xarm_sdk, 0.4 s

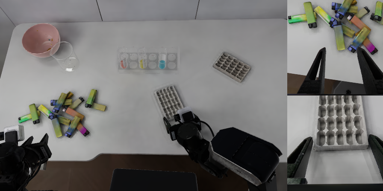R 299 -87 16, 80 32 -51, 37 -93 0, 78. L 182 341 129, 80 7 -60, 16 -98 11, 41. Camera 8 -15 868, 40 5 -92, 3 -100 -4
right.set_servo_cartesian([299.2, -87.2, 16.0, -179.8, -59.6, 21.8])
right.set_gripper_position(694)
left.set_servo_cartesian([181.7, 340.6, 129.0, 169.8, -52.5, 17.6])
left.set_gripper_position(363)

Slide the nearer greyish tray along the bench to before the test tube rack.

right.set_servo_cartesian([288.4, -41.5, 13.2, -179.9, -59.1, 15.6])
right.set_gripper_position(577)
left.set_servo_cartesian([195.3, 342.5, 131.6, 159.7, -44.4, 32.0])
left.set_gripper_position(260)
